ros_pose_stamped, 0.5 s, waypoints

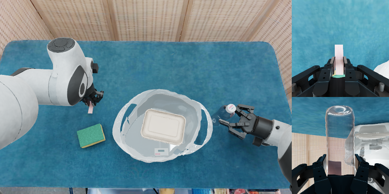R 471 -308 103, 39 90 -21, -92 40 0, 53. L 487 227 99, -11 0 -99, 1 -100 0, 17. Camera 217 -9 848, 38 2 -92, 7 -100 1
right_pose: {position: {x: 0.4714, y: -0.3084, z: 0.1028}, orientation: {x: -0.428, y: 0.650, z: 0.345, w: 0.525}}
right_gripper: {position: 0.0530}
left_pose: {position: {x: 0.4871, y: 0.2273, z: 0.0992}, orientation: {x: 0.998, y: 0.005, z: -0.057, w: 0.001}}
left_gripper: {position: 0.0166}

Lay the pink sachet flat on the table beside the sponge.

right_pose: {position: {x: 0.4713, y: -0.3084, z: 0.1027}, orientation: {x: -0.428, y: 0.650, z: 0.345, w: 0.525}}
right_gripper: {position: 0.0132}
left_pose: {position: {x: 0.4904, y: 0.2329, z: 0.0304}, orientation: {x: 0.999, y: 0.040, z: -0.036, w: 0.001}}
left_gripper: {position: 0.0165}
